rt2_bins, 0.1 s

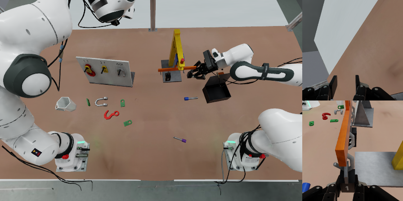R 445 -242 112, -7 78 -62, 100 8 -1, 27. L 704 284 347, 51 50 -70, -51 -49 -71, 38. Camera -53 19 935, 36 1 -93, -1 -100 -1

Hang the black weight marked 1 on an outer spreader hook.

0 128 128 128 128 129 128 137 128 128 128 128 128 128 147
